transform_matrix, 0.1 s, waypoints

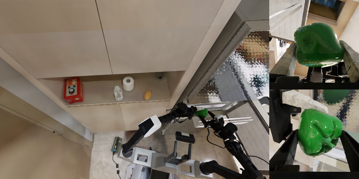R 296 -171 414, 79 58 -21, 59 -80 1, 70. L 309 -150 406, 30 -95 -9, 26 -1 97, 72. Camera -123 249 1311, 50 10 -86, 19 -98 0
right matrix: 0.162 0.594 0.788 0.296 0.130 -0.804 0.580 -0.171 0.978 0.009 -0.207 0.414; gripper: 0.070
left matrix: 0.920 0.257 0.297 0.309 0.309 -0.009 -0.951 -0.150 -0.241 0.966 -0.088 0.406; gripper: 0.072

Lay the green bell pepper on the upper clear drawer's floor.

right matrix: 0.161 0.598 0.785 0.295 0.132 -0.801 0.584 -0.170 0.978 0.010 -0.208 0.413; gripper: 0.029
left matrix: 0.921 0.254 0.296 0.309 0.309 -0.014 -0.951 -0.150 -0.237 0.967 -0.091 0.406; gripper: 0.101
